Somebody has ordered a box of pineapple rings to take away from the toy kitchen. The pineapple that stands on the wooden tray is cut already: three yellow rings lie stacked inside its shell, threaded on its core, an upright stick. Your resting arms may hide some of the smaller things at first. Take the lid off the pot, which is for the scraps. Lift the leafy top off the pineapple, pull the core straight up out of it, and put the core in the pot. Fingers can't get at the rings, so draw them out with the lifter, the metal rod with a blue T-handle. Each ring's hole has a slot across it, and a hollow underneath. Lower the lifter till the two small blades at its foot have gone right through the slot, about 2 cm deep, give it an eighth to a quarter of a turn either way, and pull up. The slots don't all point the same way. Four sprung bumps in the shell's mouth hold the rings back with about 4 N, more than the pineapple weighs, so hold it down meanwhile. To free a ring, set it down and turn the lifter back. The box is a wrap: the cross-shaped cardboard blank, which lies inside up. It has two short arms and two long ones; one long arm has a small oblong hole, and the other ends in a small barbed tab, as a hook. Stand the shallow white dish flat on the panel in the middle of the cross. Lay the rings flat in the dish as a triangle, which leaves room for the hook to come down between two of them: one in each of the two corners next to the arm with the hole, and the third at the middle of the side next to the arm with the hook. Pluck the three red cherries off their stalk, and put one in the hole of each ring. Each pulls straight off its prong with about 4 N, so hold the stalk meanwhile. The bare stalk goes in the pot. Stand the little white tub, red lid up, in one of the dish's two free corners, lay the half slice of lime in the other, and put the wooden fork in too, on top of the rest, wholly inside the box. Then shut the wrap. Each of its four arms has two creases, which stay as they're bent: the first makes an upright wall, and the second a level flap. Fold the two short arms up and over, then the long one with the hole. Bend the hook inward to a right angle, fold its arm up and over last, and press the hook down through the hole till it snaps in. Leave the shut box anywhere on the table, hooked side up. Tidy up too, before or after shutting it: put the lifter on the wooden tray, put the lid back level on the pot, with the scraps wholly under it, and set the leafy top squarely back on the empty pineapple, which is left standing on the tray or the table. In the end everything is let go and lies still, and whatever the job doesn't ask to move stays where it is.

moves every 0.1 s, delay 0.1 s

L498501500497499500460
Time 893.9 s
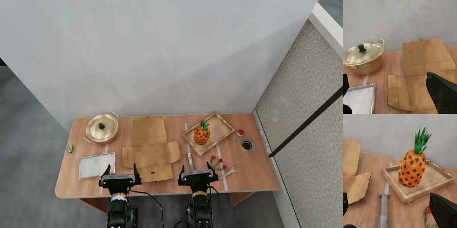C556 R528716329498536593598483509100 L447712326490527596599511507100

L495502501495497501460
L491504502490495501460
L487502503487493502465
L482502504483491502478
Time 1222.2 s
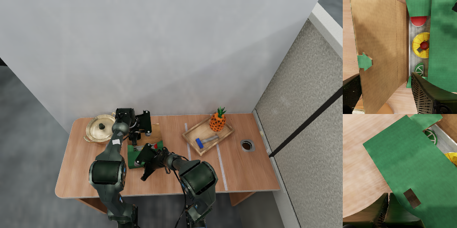C556 R466744336448585513541512590000 L457718369503598518514517402060

L502501499
hold
hold
hold
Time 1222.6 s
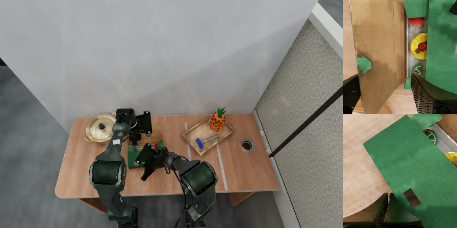C556 R466744336448585513541512590000 L458718369504598517514516402060

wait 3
R512493496 L501499492
R523486491 L503499483499500500500
R534482492501501499540 L504499480
R538481493501500499540 L504499481
R540482495501500498538 L504499483499500500500
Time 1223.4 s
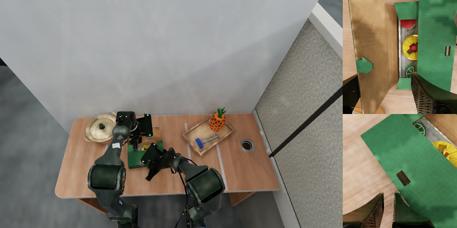C556 R476740335449585515544511589031 L459718363504599516514515402060

R528487497501500499519 L502499489
R528489499501501498506 L502500488
R533489501502502498500 L503500484499500500500
R540488503503503497500 L504501480
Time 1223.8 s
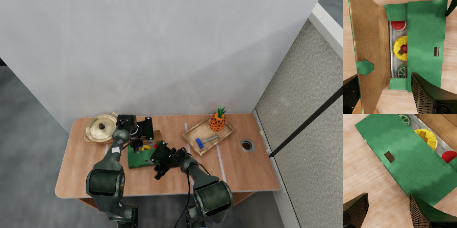C556 R485736336451585518547509588049 L460718359504599515514514402060

R530491502502501497500 L503500485
R530490502502501497500 L503502485499500500500
R534489503503501497500 L503504484
R539486505504502497500 L504506481498500500500
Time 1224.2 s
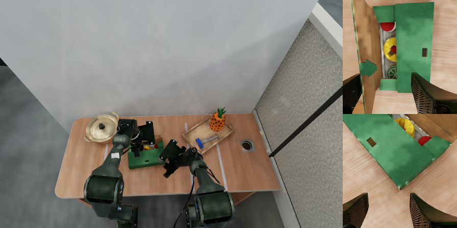C556 R497734338454586522552506585049 L462718353505599514514513402060

R528488504503500497500 L503505487
R527488505503500497500 L505509484498500500500
R528488505503500497500 L507513481497500500500
R522489504503500498500 L506512484
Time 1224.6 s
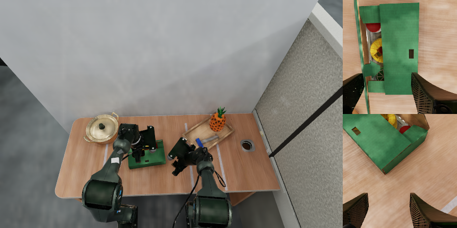C556 R508731340457587526556503583049 L464721346505599509514508401060

R512492502503499498500 L505513487497500500500
R504494501502498499500 L505513490496500499500
R501495500 L505513490496500499500
R501495500 L504511493497500499500
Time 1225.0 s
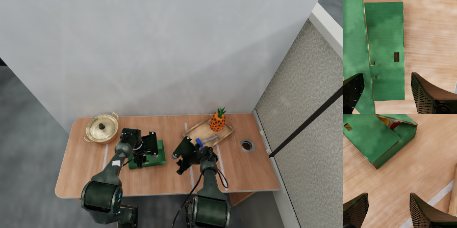C556 R511730341458586527556501583049 L466725341505600505514504401060

R501495500 L503512495496500499500
R501495500 L503512496496500499500
R500496500 L503512496496500500500
R500498500 L502512497496500500500
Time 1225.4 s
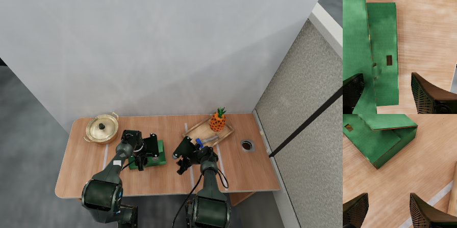C556 R511729341458586528556501583049 L467727339506600501514500401060

L502511497496500500500
L502512497496500499500
L502509498
L501507500
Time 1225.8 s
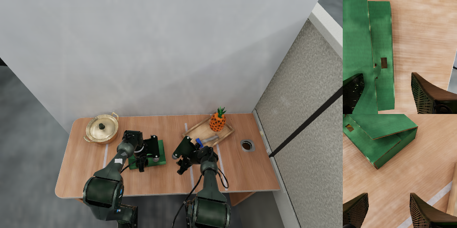C556 R511729341458586528555500583049 L467730338507600497515496401060

L500505501
L500504502
L500504502
L499504502
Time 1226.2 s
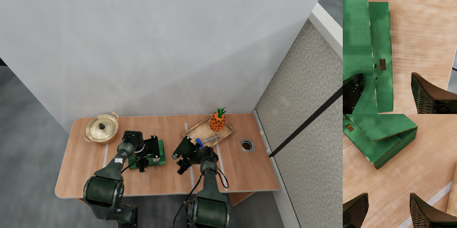C556 R511729341458586528555500583049 L468730337507600496515495401060

L499504501
L499502501
hold
hold
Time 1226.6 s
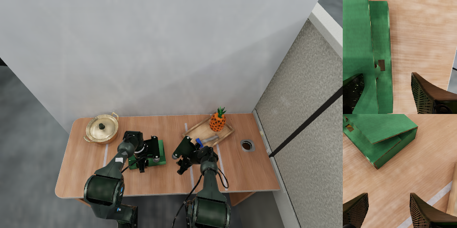C556 R511729341458586528555500583049 L468731337507600496514495401060

hold
L501507499499499500500
L503512497497499500500
L502511497497499500500
L502510496
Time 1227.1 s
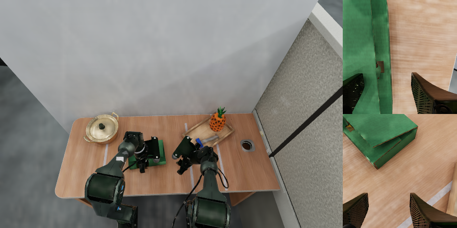C556 R511729341458586528555500583049 L468733337507600494515493401060

L502509496498499500500
L502506496
L502506496498500500500
L502506496498500499500
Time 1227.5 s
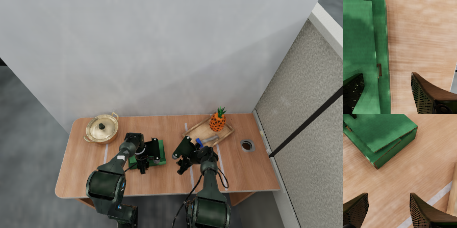C556 R511729341458586528555500583049 L468736337507600493515492401060

L502506496
L501507495497500500500
L501509493497500500500
L501509493496500500500
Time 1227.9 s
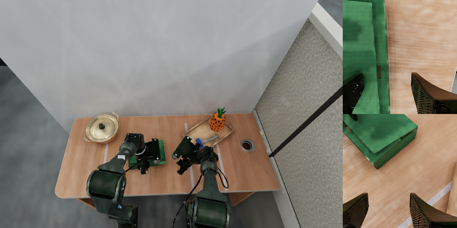C556 R511729341458586528555500583049 L468737336508599492516491402060

L501506494
L500505494
L500505494
L501505494
L501504494
L500505494
L500505494
L500505494
L500505494
L501505494
L500505494
L500505494
L498490495498499500500
L496476495499498500500
L484467499505493501500
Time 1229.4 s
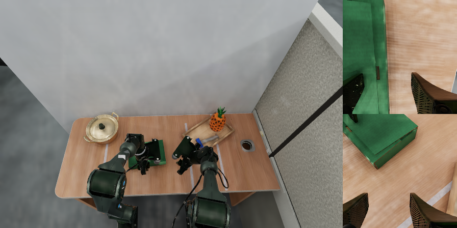C556 R511729341458586528555500583049 L468736335508599491515490402060

L473461507512487502500
L464464512517483503500
L461467513518482503500
L465473510515485503500
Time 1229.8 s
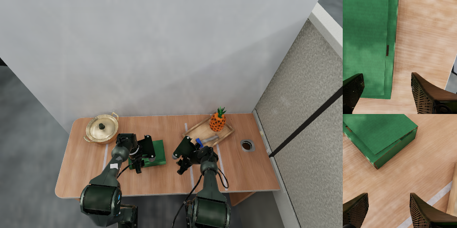C556 R511729341458586528555500583049 L459725337506600506530504405060

L471478509513487503500
L481486506509492502500
L489491504506495501500
L495494502503497501500
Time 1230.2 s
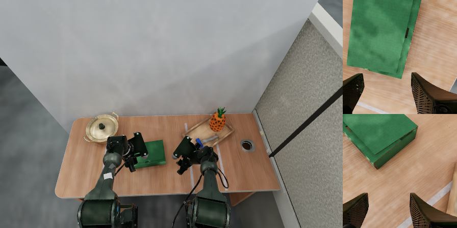C556 R511729341458586528555500583049 L453721339503599516539513409060

L497495502
L497495502
L497495502
L498496502
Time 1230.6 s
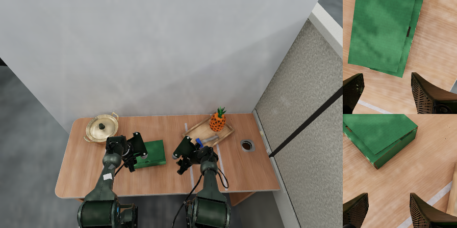C556 R511729341458586528555500583049 L452721339503599517540514409060

L498497501
L499498501
L499498501
hold
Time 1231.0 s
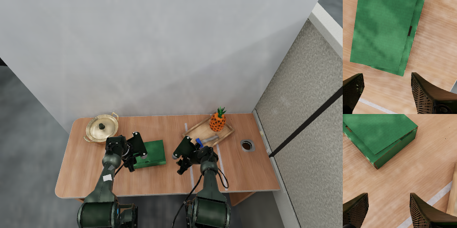C556 R511729341458586528555500583049 L452720339502598517540515410060

hold
hold
hold
hold
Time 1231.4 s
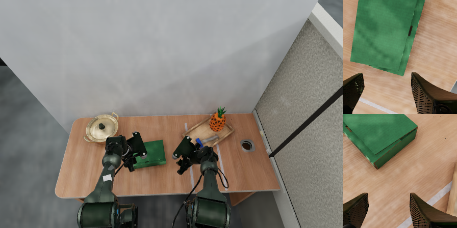C556 R511729341458586528555500583049 L452720339502598518541515410060

hold
hold
hold
hold
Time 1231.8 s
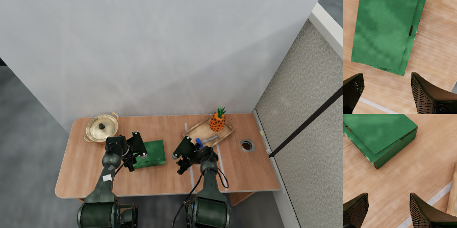C556 R511729341458586528555500583049 L452720339502598518541515410060

hold
hold
hold
hold
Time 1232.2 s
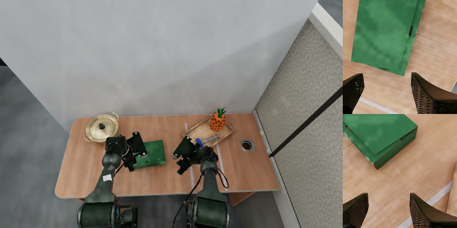C556 R511729341458586528555500583049 L452720339502598518541515410060

done
